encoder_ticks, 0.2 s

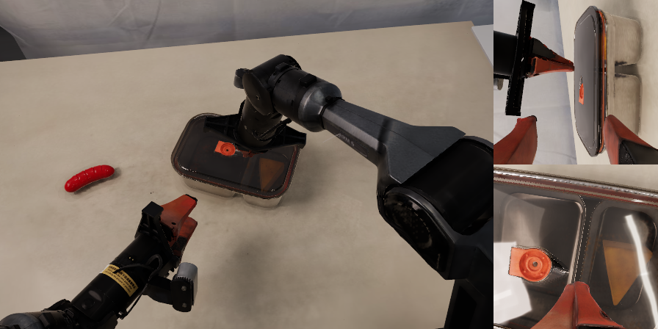R joints 34 114 -84 3 53 42, 373 -77 106, 19 12 -97, -22 -96 -16, 0. L joints -55 93 -15 -16 -58 89, 245 33 140, 74 -62 -27, -25 12 -96, 49. Camera -14 -24 717, 50 -6 -86, -13 -99 0
2435,3339,1090,2085,2650,2521,0,1421,3103,1876,1868,1389,3062,49

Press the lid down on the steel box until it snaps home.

2438,3367,1081,2078,2641,2537,0,1420,3101,1878,1865,1397,3062,50
